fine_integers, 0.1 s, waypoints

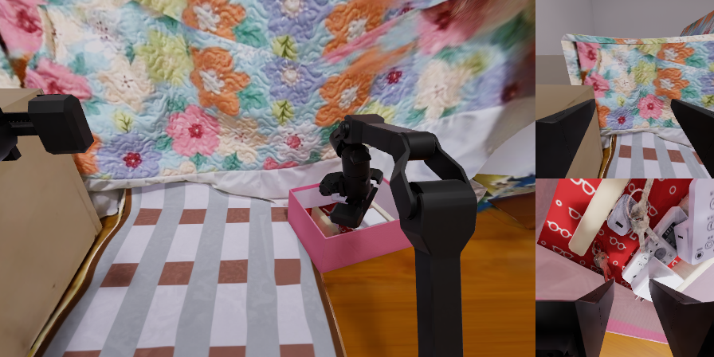R 415 -264 98, 2 -23 -97, 81 -57 15, 39. L 246 271 445, 100 9 4, 9 -100 -1, 86. Camera -121 -22 569, 84 -2 -55, -3 -100 0
41523,-26355,9761,26032,13283,-1214,3915,24626,27075,44514,-21310,-900,-22079,8600

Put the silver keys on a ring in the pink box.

41523,-26355,11961,26095,13163,-1299,3910,25060,27088,44257,-21486,-909,-21931,8600
